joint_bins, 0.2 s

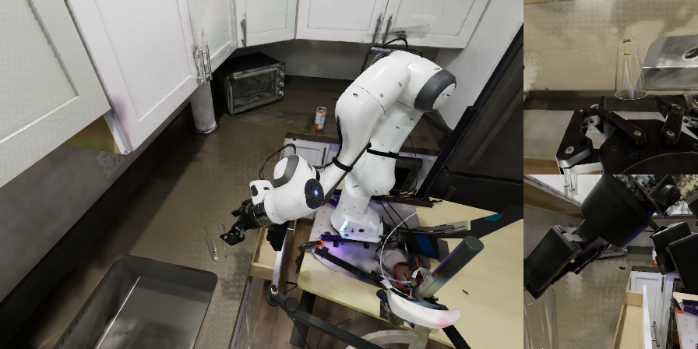R joints 31 -15 23 -146 -63 147 101, 373 374 371, 71 2 -70, -7 100 -4, 88. Camera 97 784 1030, 27 -69 -67, -93 -37 0

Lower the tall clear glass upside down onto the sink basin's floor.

129 128 127 128 127 129 128 254
